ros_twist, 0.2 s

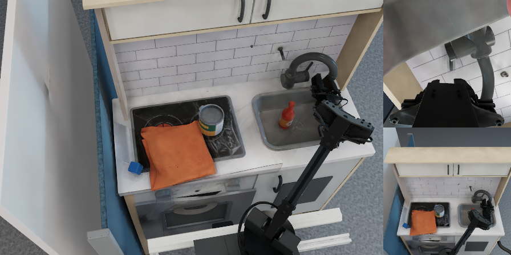R 353 -273 58, 99 -11 8, 7 92 39, 21. Camera -186 214 886, 50 -13 -86, -24 -97 0

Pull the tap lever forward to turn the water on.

twist: {linear: {x: 0.044, y: -0.014, z: 0.011}, angular: {x: -0.16, y: -0.03, z: -0.06}}
gripper: {position: 0.021}
